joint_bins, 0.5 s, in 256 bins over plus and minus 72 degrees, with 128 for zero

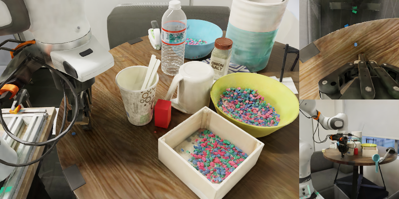R joints -1 -36 -8 -159 -6 123 -3, 329 -50 18, -2 0 -100, -1 100 0, 4. Camera 464 -421 407, 1 75 -66, 100 -4 -3

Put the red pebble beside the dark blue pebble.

128 128 128 128 128 128 128 0
